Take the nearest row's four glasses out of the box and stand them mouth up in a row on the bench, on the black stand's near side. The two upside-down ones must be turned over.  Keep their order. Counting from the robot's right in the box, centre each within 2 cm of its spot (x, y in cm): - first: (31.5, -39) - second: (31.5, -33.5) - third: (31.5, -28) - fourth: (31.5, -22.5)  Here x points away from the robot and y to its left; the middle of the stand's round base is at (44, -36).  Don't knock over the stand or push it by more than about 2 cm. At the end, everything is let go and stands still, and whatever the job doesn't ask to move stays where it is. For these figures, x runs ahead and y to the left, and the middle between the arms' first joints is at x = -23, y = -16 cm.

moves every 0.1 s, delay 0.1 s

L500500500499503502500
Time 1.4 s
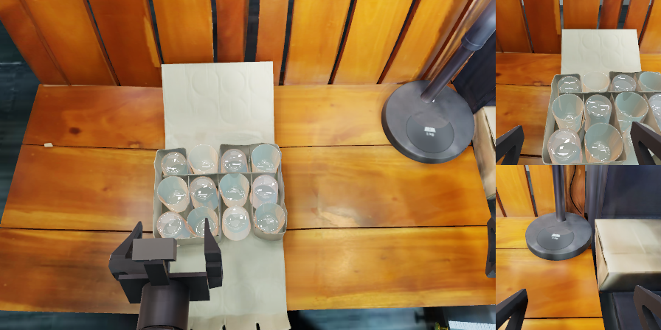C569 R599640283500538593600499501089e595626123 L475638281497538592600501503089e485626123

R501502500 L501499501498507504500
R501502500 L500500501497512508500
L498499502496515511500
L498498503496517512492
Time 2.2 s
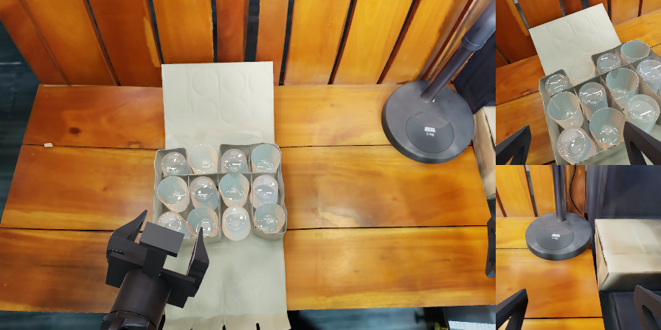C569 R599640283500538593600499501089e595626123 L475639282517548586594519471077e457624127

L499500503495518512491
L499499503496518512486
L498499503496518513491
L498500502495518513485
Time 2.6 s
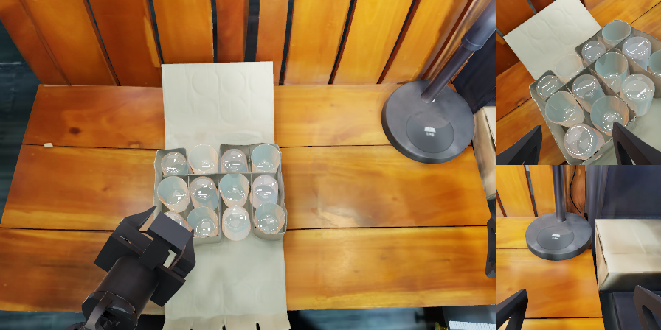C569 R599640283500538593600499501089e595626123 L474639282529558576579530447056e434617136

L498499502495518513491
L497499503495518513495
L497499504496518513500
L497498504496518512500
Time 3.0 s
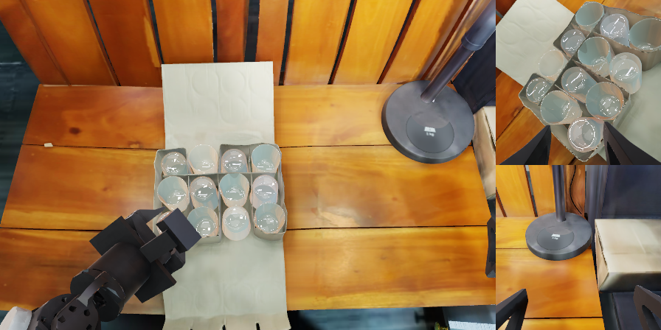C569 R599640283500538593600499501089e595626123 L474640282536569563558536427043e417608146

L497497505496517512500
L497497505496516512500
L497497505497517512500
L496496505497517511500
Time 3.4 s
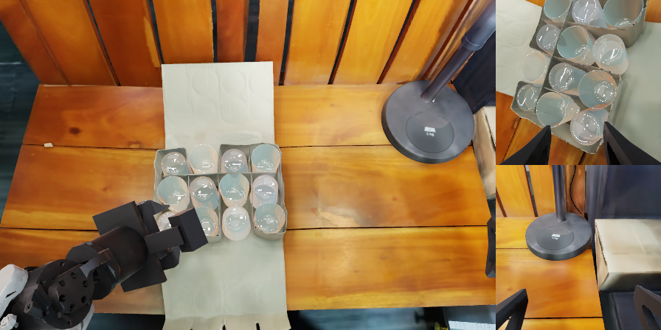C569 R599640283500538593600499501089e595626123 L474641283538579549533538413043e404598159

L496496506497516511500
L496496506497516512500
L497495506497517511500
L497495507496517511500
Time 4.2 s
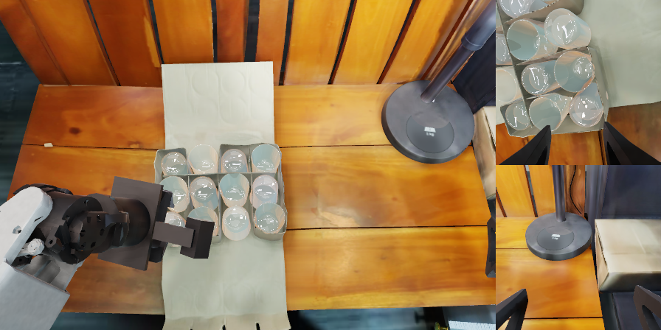C569 R599640283500537593600499501089e595626123 L472642283528593522482528406043e397588180

L500496507496517510500
L502496506496517509500
L503497506497516509500
L503497505497516510500
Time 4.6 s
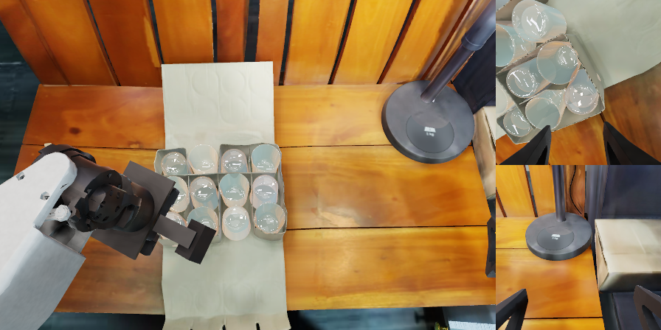C569 R599640283500537593600499501089e595626123 L470642284516598510456516411043e399588190

L502498505496516510500
L504501505497514508500
L504505505497512506500e503494520
L504509502498507503500e499492514
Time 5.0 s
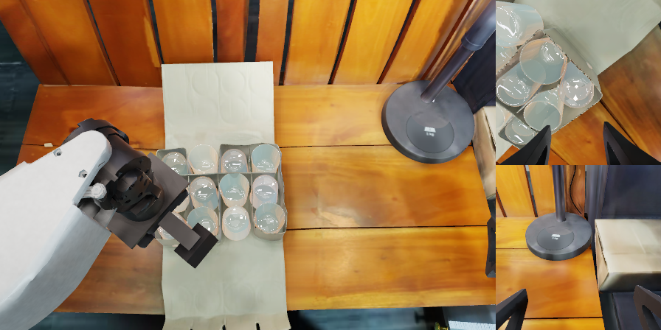C569 R599640283500537593600499501089e595626123 L470642285503600502437504422043e402589197

L501507503
L498504505
L499507500
L501508499e497494504
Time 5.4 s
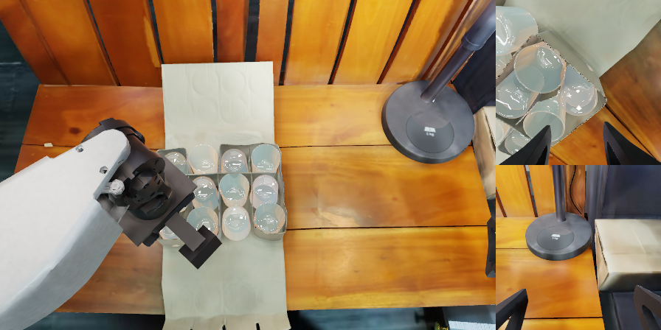C569 R599640283500537593600499501089e595626123 L471646286500600501433501426043e402588201

L502506498e497492505
L500504500
L500500504
L501502501
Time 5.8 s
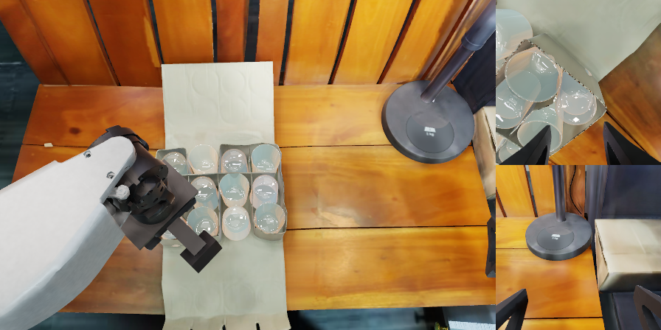C569 R599640283500537593600499501089e595626123 L471649285500600500432500427043e402586201

L502501499
L502501499
L502501499
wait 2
L501504499
L501507499
L501512498
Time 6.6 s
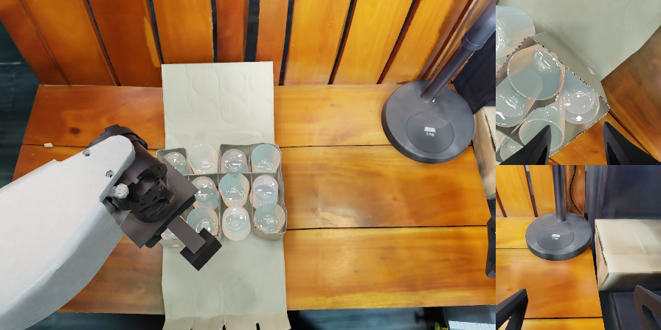C569 R599640283500537593600499501089e595626123 L471649286500600501432501427043e402586201

L501515497
Re507499499 L502516496
Re508499499 L503514497e501500503
L502511499e500498504
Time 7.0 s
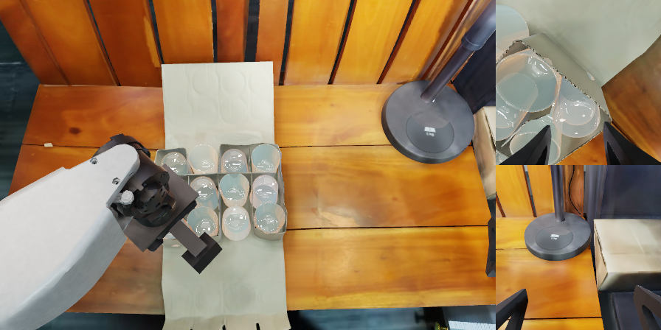C569 R600640283500537593600499500089e595626123 L471653285500600501432501426043e402587201

L499507501
L499506503
L499506500
L500503499500500501489
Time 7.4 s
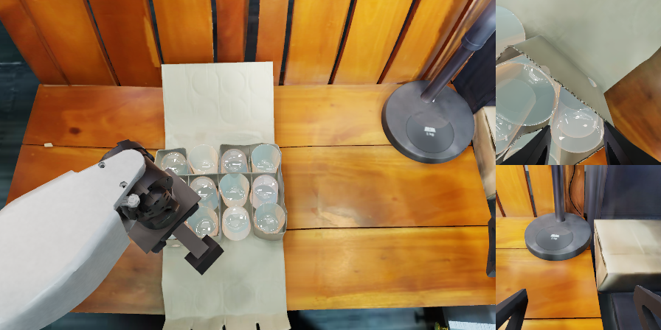C569 R600640283500537593600499500089e597626123 L471657285500600501432501426043e402587202

L501501499500501501489
L501501499500501500493
L502501499499501500494
L501501499499500500494
R499499500500500502500 L501501499500500500504
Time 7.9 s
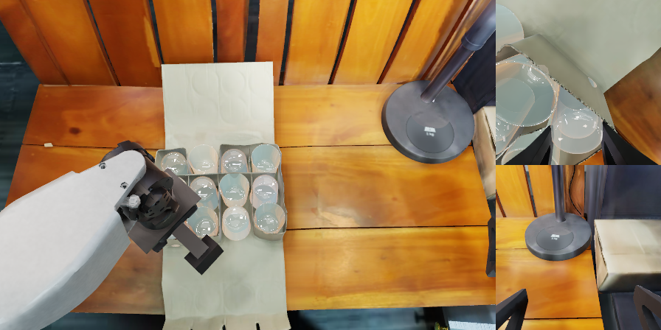C569 R600640283500537593600499500089e597626123 L471658285500600501432501426039e402587202

R497499500500500505500
R493498500501501511491 L500496500
R489498500501501517491 L500491501
R489497500501502518487e487500500 L499477502
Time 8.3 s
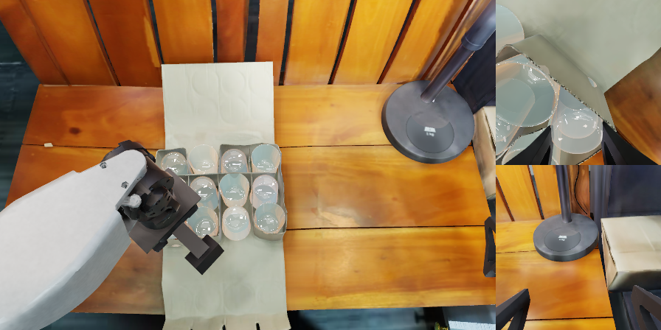C569 R597640283496537593600510501083e595626123 L471657285499600501432500426039e402587202

R489497500501502517492e493500500 L499464503
R493498501501501512495 L499465502
R493498501501500512494 L500464503500500499500e491481507
R491497501501500514494 L502463503500500498500e491480507
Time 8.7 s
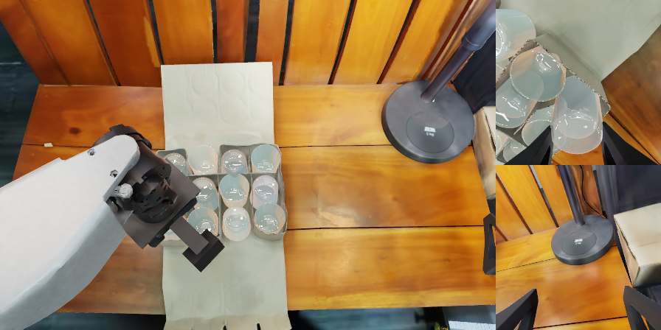C569 R593639283490534593595531499071e591626123 L472648285500600500432500427039e401584203

R492498500500501514500e499500500 L501460505
R490498501500502516500e501500499 L512467506502499493500
R490498501501501517500 L525477506502499487500
R488498501501501519500 L534487504501499483500
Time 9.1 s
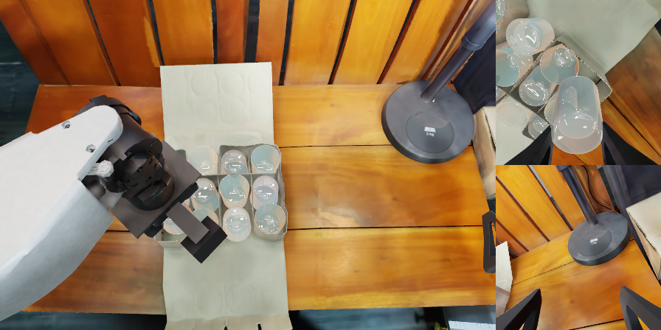C569 R590637283484531594586550498066e588626123 L476635287507600501432505427039e399580205

R487498500501501519500 L536496503500500483500
R491498500501501513500e507500498 L528500501499500487500
R491498501501501513500e515500498 L529500502499500487500
R494498500501500514500 L533498505500500484500
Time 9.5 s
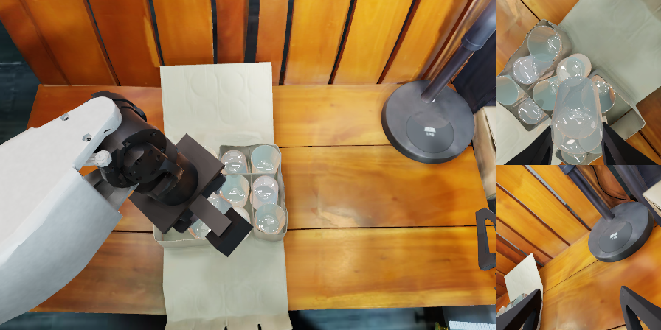C569 R585635283478524595572570498066e583625124 L488634287527596501435519427039e401583205

R495499500500501511500 L527497505501500487500
R491499500500501513500e502500499 L529499502500500487500
R489498501501501517500e507500498 L533498503500500484500
R492499500501500511500 L528497504500500486500
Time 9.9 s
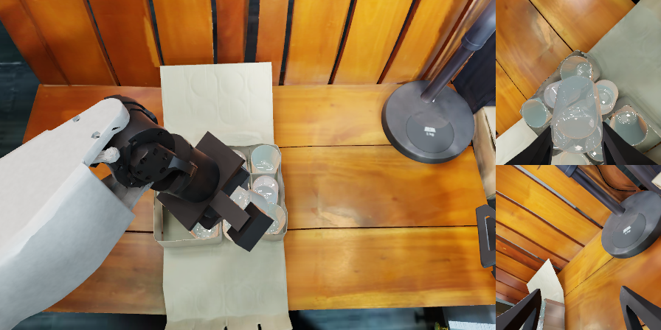C569 R582634284475519595557582498066e585625123 L499633289545589502439532427039e404587205

R495500500500501511500 L529499502500500487500
R491498500501501516500e501499499 L533498504500499484500
R491499500501501513500e509500498 L528497504500499486500
R492501499500500511500 L529499502499500486500
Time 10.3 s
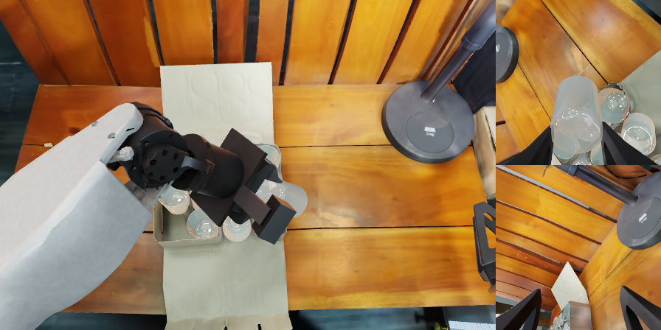C569 R579633284473513596540592499066e585625123 L511633291562579502447544427039e408592205

R492499499500500515500 L533497504500500484500
R493500500500501513500e504500499 L527497505500500487500
R491500500501501513500e508500498 L530498502500500486500
R490499499501500515500 L534496504500500483500
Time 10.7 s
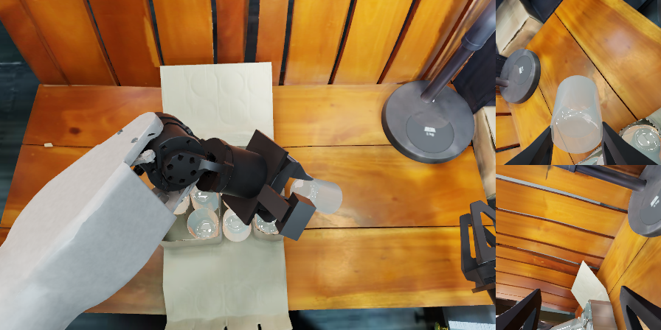C569 R575632284472507596522597499066e586625123 L522633292575566502455553428039e414599205

R497500500500501511500 L527497504500499486500
R493499500500501512500e503500499 L530498502499500486500
R490498500501501515500e507500499 L534495504500500483500
R492500499501500511500 L527496506500499487500
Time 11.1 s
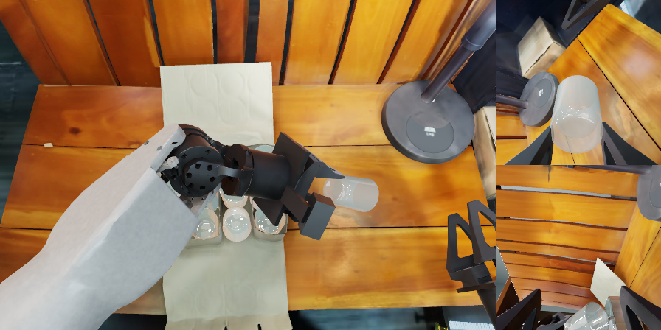C569 R572631284472501596504600500066e586625123 L533633293587550502467561428039e420605205

R497500500500501507500 L530497503500500486500
R497498501501501507500e508501501 L532495503500500484500
R497499501501500506500e514501501 L526497505499499487500
L525497502499500489500
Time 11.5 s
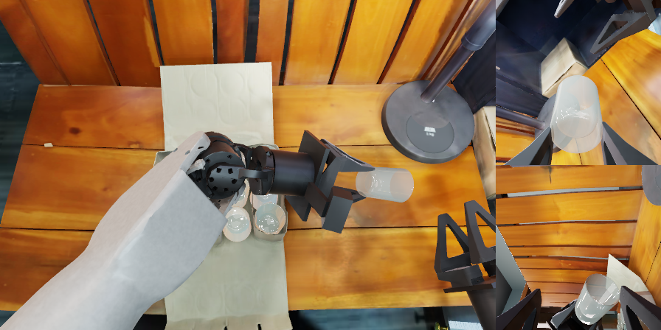C569 R571631284474497596492600501066e588625123 L543632295594535502477566428039e428611205

L522495503500500489500
L518496505500499490500
Re512500501 L515495503500499491500
Re514501501 L512496502500499493500e515510497
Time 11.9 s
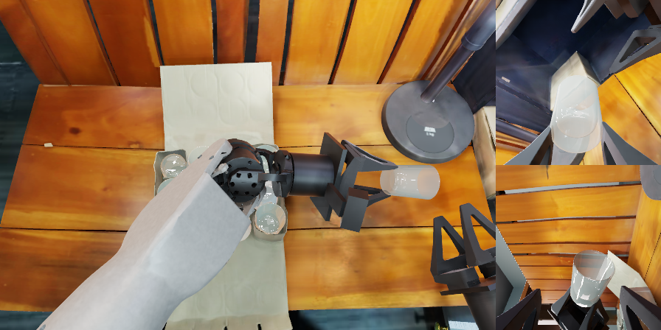C569 R570632284473497596491600500066e592625123 L552632295598521502487568428039e436616206

L508496502500500495500
L507497502500500496500
L506497502500500496500
L507496503500499495500
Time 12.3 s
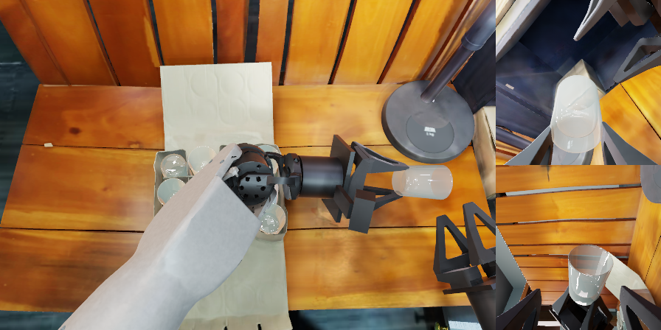C569 R570632284473497596491600500066e594625123 L556632295599515501490569428039e440619205

L508496503500499495500
Re509500500 L507496502500499496500
Re508500500 L503496502
L500497502
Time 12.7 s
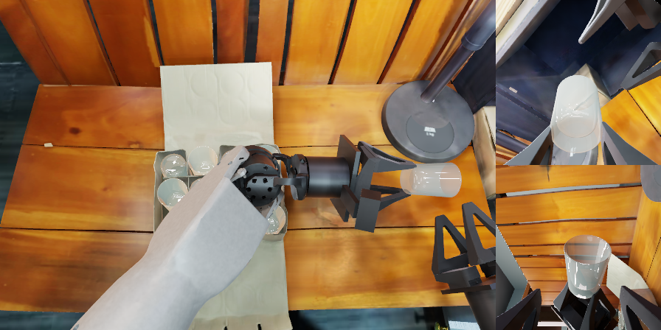C569 R570632284473497596491600500066e595626123 L559632296599511502494569428039e443620205

L499497502
L499497502
L499497502
L499499502
hold
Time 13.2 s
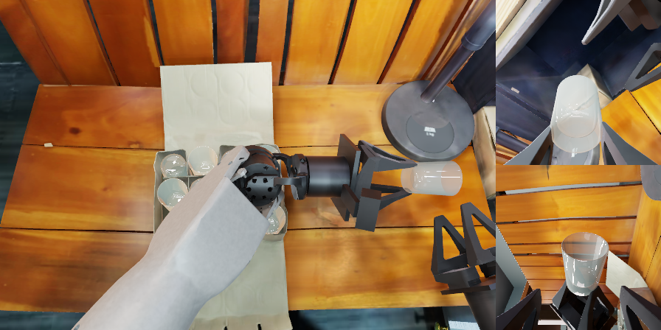C569 R570632284472497596491600500066e596626123 L559632296599510502495569428039e443620205

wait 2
R498500506
R497500513
R494500525500500502500
R491499533500500503500
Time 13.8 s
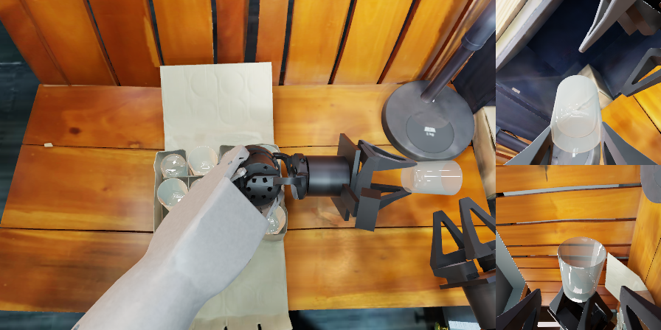C569 R570632286472498596491600500066e596626125 L559632296599510502495569428039e443620205

R490498531
R492497526501499502500
R496499516e504506517
R497500509e506503510
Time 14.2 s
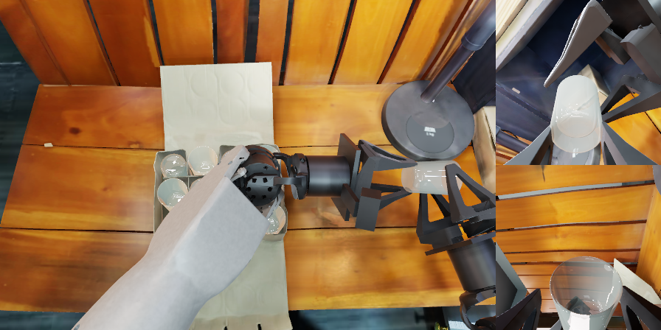C569 R567631298472496596487599501066e593631136 L559632296599510502495569428039e443620205

R498500502500500500470
R501501500500500499470
R500502499500500500482
R500500499500500500493
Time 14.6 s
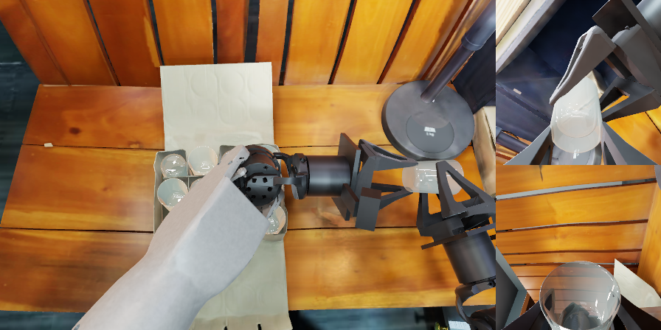C569 R566632299472496596487599500043e594632139 L559631296600509502495570428039e443620205

R500500499500500500493
R500500500500500500493
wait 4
L500500500500500500518
L500500500500500500518
L500500500500500500513
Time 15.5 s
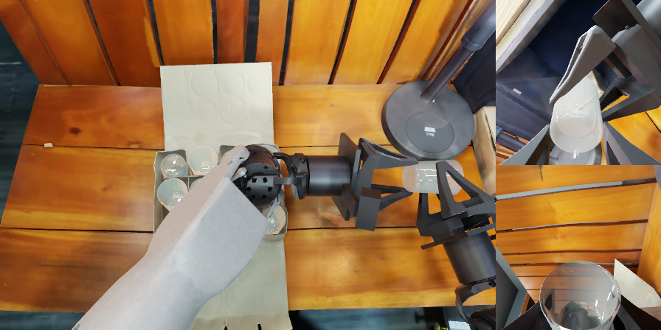C569 R566632299472496596487599500043e594632139 L559631296600509502495570428048e443620205

hold
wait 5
L492499500
L485499500
L475501499500500506500
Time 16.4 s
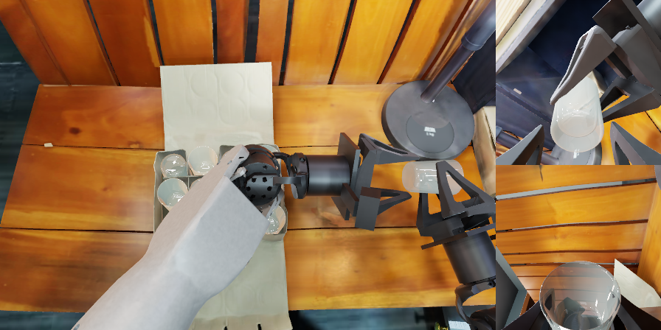C569 R566632299472496596487599500043e594632139 L558631296600509502496569428055e442619205

L467504497500500512500
L466505497500500517500
Re507500500 L467506498500500520500
Re507500501 L470505497500500521500
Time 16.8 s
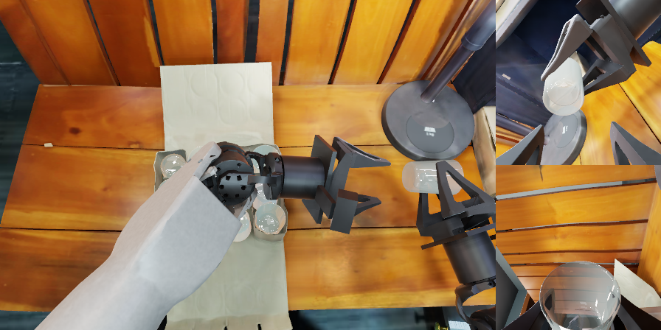C569 R566632299472496596487599500043e594632139 L549633295598522502487567427055e434616204

L471502497501500520500
L471504496501500520496
L470506496501500521500
L470505497500500521494
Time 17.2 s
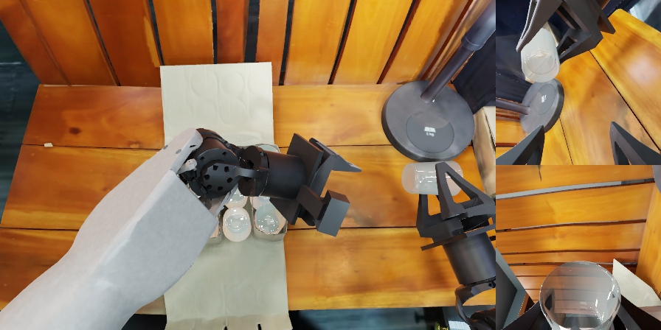C569 R566632299472496596487599500043e596632138 L536635293586552502466558426053e424608205

L471503498500500521500
L471502499501499520495
L471502498501500520500
L471504496500500521500
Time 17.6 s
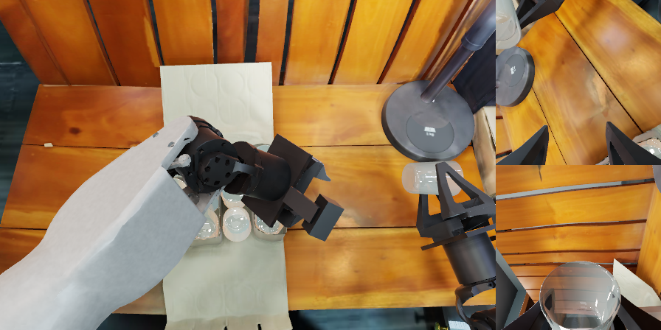C569 R566632299472496596487599500043e596632138 L525638291567574502452546425046e418602208

L471504498501500521500e493489507
L472502499501500520500e495490507
L472503497500500520500
L472503497500500520500
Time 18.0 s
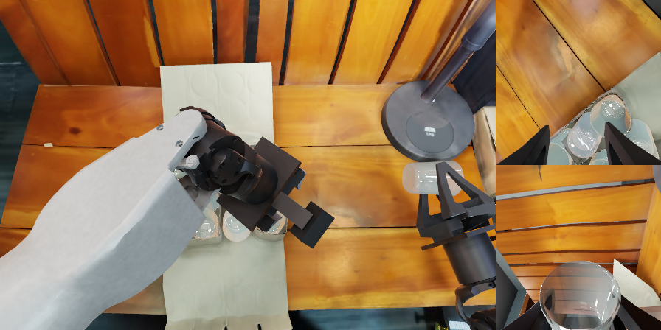C569 R566632299472496596487599500043e596632138 L514640289543590501441529425045e415597211

L471502499501500520500
L471502499501499520500
L473502499501499519500
L484500500501500512500
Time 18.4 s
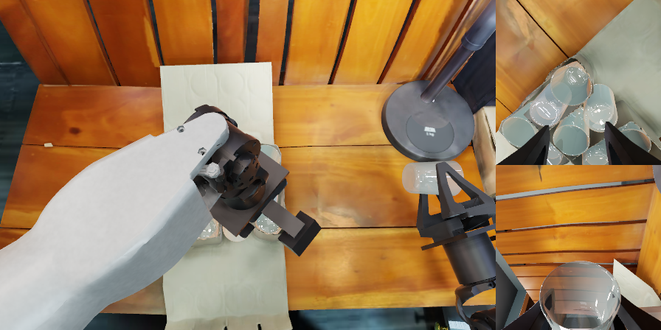C569 R566632299472496596487599500043e596632138 L503643288515599500436510424045e414593215

L488503501501500508500e495486510
L488508499500500508500e495486510
L487506501500500507500
L491503506501500504500
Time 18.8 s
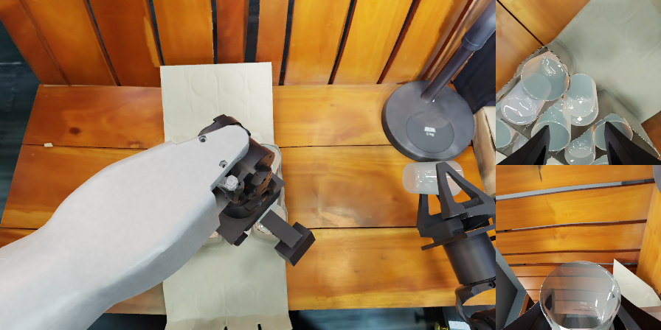C569 R566632299472496596487599500043e596632138 L499645286503600499434501425045e413590218

L495507503
L497509500e497492504
L499510499e496491505
L497506502
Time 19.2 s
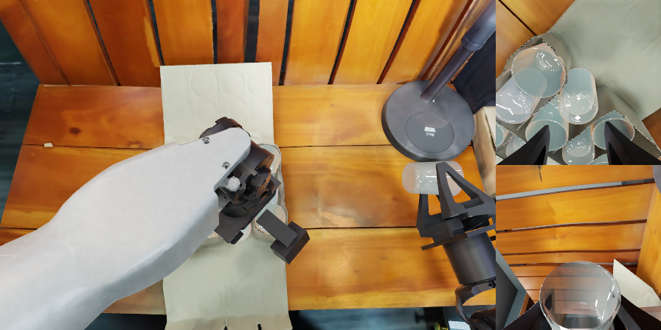C569 R566632299472496596487599500043e596632138 L498649286500600499434500425045e413589219

L496501507
L497503502
L498504500
L498503501e497494503
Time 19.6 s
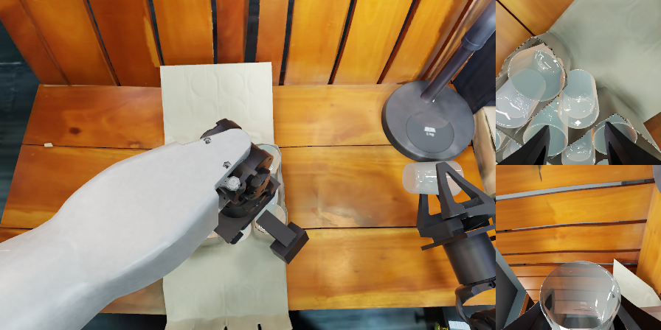C569 R566632299472496596487599500043e596632138 L498649287500600500434500425045e413587220

L498502501e497494503
L496500502
L497497504
L497499502
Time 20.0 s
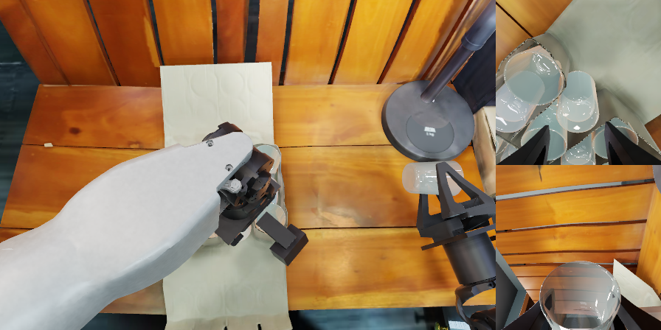C569 R566632299472496596487599500043e596632138 L498651287500600500434500425045e412586220

hold
hold
hold
hold
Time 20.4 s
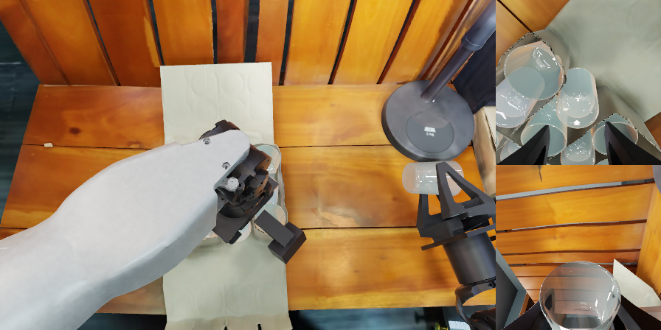C569 R566632299472496596487599500043e596632138 L497650287500600500434500425045e412586220

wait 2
R499500500500500499490e501500500
R498502500500499497490e500500501
R496504501500499493490e500501502
R494507502500499490490e500501503
R492508503501498488490e499501505
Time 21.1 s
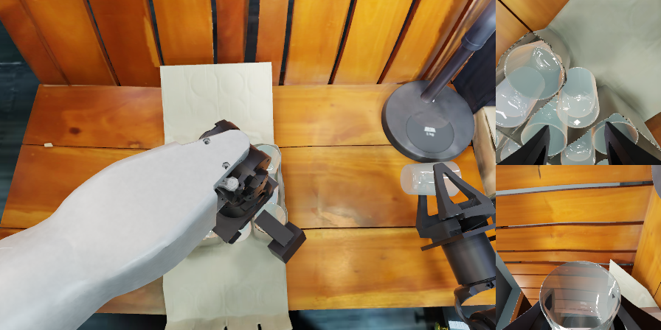C569 R565633299472498596493600500043e596632139 L497650287500600500434500425045e412586220

R491509504501498485490e498502506
R491511505502498482490e498502507
R490512506502498481490e497502508
R489513506502497480490e497502509
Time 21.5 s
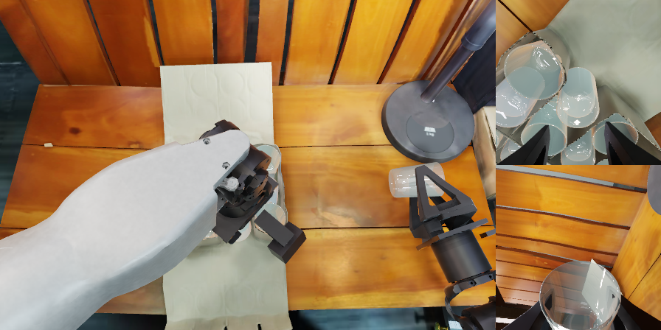C569 R562638300469503595516599502043e595632140 L497650287500600500434500425045e412586220

R490513507502497478490e496502509
R490514507502497476490e496502509
R491514508502498476490e496502510
R491514508502498475490e496502510
